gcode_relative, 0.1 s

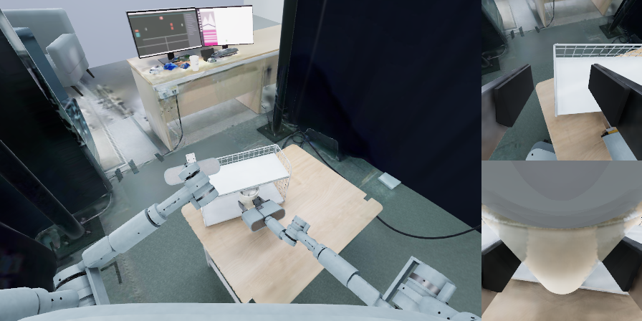R 629 -40 82, 81 42 -41, 47 -88 1, 75. L 581 159 332, 67 14 -73, 28 -96 7, 62. Base. Camera 24 0 946, 71 0 -71, 0 -100 1

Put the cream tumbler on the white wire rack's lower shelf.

T1 G91 G1 X3.6 Y2.5 Z0.2 A0.0 B0.0 C0.0 S64.2
T2 G91 G1 X0.0 Y0.0 Z0.0 A0.0 B0.0 C0.0 S61.5
